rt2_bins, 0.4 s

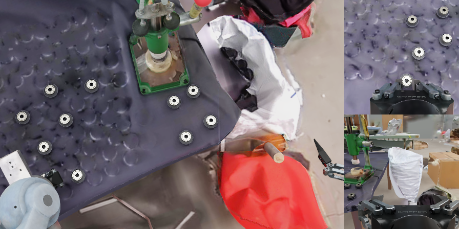R 412 -210 110, 95 14 -29, 15 -99 0, 103. L 514 400 22, 30 5 -95, 17 -99 0, 21. Camera 291 183 1215, 22 -7 -97, -31 -95 0

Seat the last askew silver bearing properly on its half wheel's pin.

0 128 128 128 128 128 128 0 128 128 127 128 129 128 166
